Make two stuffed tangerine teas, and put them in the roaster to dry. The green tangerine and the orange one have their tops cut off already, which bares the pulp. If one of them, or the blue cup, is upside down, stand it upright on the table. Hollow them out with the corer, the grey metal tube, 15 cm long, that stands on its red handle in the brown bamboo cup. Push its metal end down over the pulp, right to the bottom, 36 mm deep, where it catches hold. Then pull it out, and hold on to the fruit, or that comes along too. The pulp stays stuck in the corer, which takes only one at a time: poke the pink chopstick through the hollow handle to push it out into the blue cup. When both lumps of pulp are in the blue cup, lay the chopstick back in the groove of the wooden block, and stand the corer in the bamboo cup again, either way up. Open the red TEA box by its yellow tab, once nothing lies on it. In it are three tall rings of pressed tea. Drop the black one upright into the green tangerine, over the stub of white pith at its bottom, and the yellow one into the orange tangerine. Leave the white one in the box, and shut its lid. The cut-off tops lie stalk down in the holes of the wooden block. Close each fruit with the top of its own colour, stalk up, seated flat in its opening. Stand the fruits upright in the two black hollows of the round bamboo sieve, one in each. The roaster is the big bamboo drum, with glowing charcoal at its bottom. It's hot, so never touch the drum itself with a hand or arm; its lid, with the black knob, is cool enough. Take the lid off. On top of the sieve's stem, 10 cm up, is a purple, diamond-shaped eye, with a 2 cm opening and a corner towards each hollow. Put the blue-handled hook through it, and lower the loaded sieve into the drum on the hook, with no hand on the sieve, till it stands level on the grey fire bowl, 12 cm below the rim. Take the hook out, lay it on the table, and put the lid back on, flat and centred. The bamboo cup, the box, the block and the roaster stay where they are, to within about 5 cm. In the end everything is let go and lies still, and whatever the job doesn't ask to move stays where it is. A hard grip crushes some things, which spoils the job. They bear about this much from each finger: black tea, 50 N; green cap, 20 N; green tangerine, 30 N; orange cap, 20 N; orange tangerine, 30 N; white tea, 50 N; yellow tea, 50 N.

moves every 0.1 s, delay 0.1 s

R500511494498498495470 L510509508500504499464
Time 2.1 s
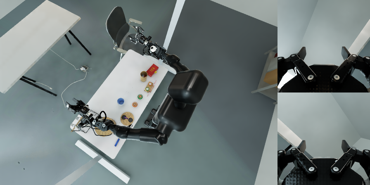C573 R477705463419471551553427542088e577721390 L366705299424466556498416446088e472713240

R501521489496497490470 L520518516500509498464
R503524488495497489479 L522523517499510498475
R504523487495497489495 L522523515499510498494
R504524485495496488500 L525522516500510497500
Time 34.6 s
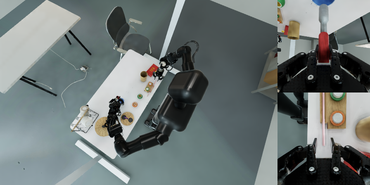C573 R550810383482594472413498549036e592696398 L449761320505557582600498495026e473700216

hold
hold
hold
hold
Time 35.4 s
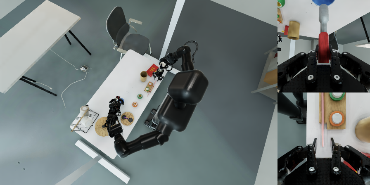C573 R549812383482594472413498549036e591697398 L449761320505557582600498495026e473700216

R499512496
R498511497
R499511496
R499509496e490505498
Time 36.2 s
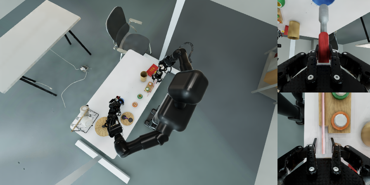C573 R548820380482594472413498548036e585702397 L449761320505557582600498495026e473700216

R500506499
R500504499
R500502500500500500464
R500501500500500500464
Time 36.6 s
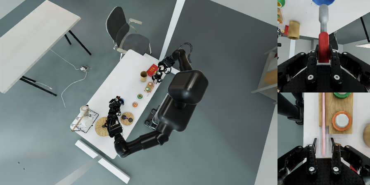C573 R548822380483594472412498548030e584704397 L449761320505557582600498495026e473700216

R500500500500500500477
R500500500500500500494
R500500500500500500494
R500500500500500500494
R501501500
R501501501
R500500501
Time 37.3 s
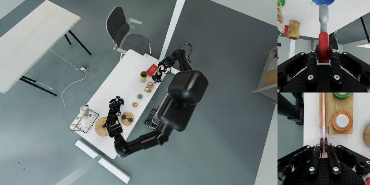C573 R548822380482594472412498548007e584704397 L449761320505557582600498495026e473700216

hold
hold
R500486500 L500510500499500501490
R500471500 L500521500
R492465499502496502494 L502528499498500500490
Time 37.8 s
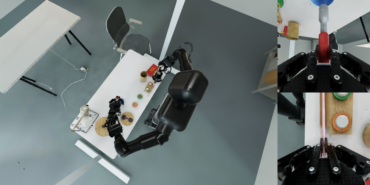C573 R548818379483594472412499548007e585702397 L449763320504557582600500495026e473701217

R485466498504493505494 L502529499497500499490
R487479497502495504494 L502517500
R483483496504493505494 L502516501
R476481492507489507494 L502520500499500500490
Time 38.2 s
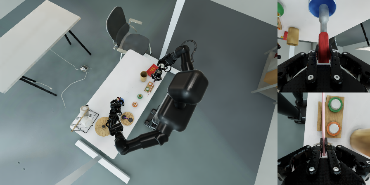C573 R544808379481595475409493541007e588693398 L449772320504559580600499495026e472705219

R479485492504492506494 L503518499
R479485492504491506494 L502515500
R476482491507488507494 L501517500499500500490
R480484491504491506494 L503515499
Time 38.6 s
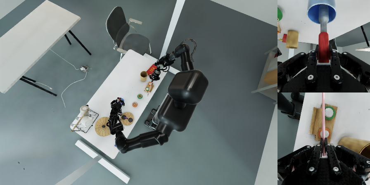C573 R535802377476595480405482526007e586690397 L449778320504560580600500495026e472707221

R480484491504491506494 L503509500e498500506
R476481490507488508494e488487496 L501508500499500500490e498499506
R480485490505491506494e489489496 L499504501
R481484491505491505494
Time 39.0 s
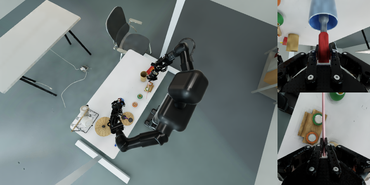C573 R526795374470594484405472511007e583685396 L449782320504561579600499496026e472708223

R477480490507488507494
R481484490504491506494
R482484489504491506494
R478480488507488508494
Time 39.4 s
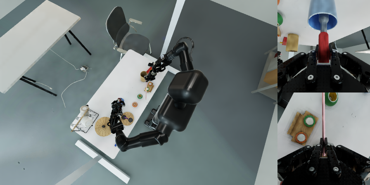C573 R519789371465593487407464496007e580682395 L449782320504561579600499496026e472708223

R481484490505491506494
R482484489505492506494
R478480488507489508494
R482484489505491506494
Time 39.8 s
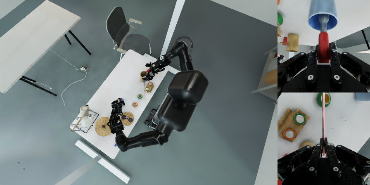C573 R510782368458590491412457480007e577679394 L449782320504561579600499495026e472708223

R483484489505491506494
R479480487508489508494
R483484489505492506494
R484484488505491506494
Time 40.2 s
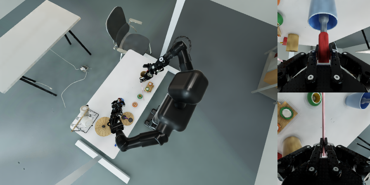C573 R502775364451587493420452464007e574676391 L449782320504561579600499495026e472708223

R479479486508489508494
R484483488505491506494
R485484487505491506494
R480480487508489508494
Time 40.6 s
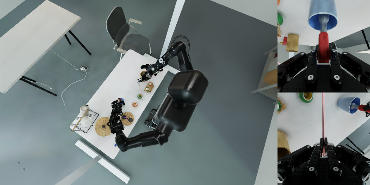C573 R495768360444583494430449450007e571673389 L449782320504561579600499495026e472708223

R484484487506492506494 Le498495503
R485484487505492506494 Le498495503
R481480485507489508494 L499497502
R485484487505492506494
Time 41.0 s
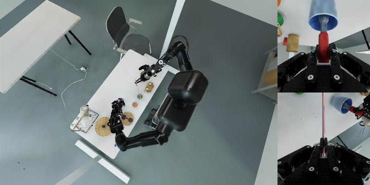C573 R488761355437577494442448437007e568670386 L449782320504562579600500495026e472707224

R485484487506492506494
R481479485508489508494
R485483488506492506494
R485484487506492506494
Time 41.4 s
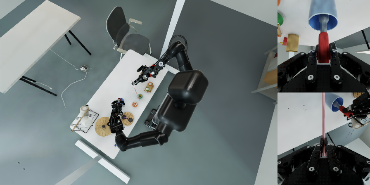C573 R481753350431572493456450425007e565667383 L449782320504562579600499495026e472707224

R481480484508490508494
R486484487505492506494e495498495
R486483487506492507494e496498495
R483480485508491508494
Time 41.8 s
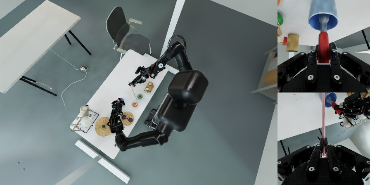C573 R475746345425566491470454416007e562665380 L449782320504561579600499495026e472707224

R487485487506493506494
R486484486506492506494
R482480483508490508494
R487484486506493507494
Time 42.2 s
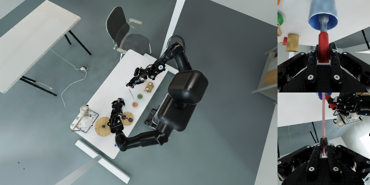C573 R467738339419558488487463408007e560662376 L449782320504561579600499495026e472707224

R488484485506492507494
R484480482508490508494
R487484486506493506494
R487485485506493506494
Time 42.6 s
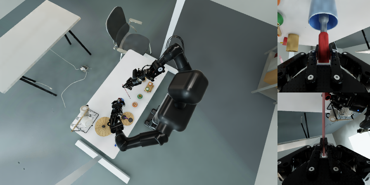C573 R462731334416552484499470405007e558660373 L449782320504561579600499495026e472707224

R484480481508490508494
R488484485506493507494
R488484485506493507494
R485481482508491508494
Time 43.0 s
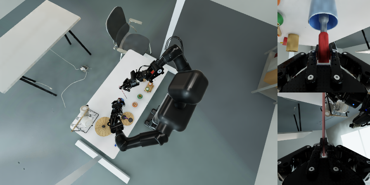C573 R456724328413545479512479403007e556659369 L449782320504561579600499495026e472707224

R487485485507493506494 Le498496503
R490488487506494505494 Le498495503
R490488487505494506494
R491489488505495506494
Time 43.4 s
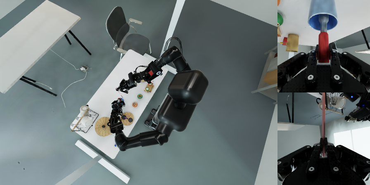C573 R451718322411539474524490403007e554658365 L449782320504561579600500495026e471706225

R493492490504496504494
R495494493503497502494e497503499
R496500495502498502494e496505501
R497506497501498502494
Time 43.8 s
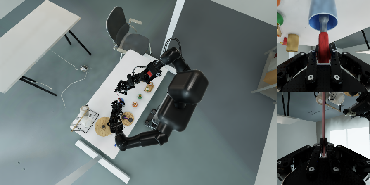C573 R448714318411535472529497404007e552658363 L449782320504562579600499495026e471706225

R497509497
R497508497502499501494
R497507496502498502494
R498508496
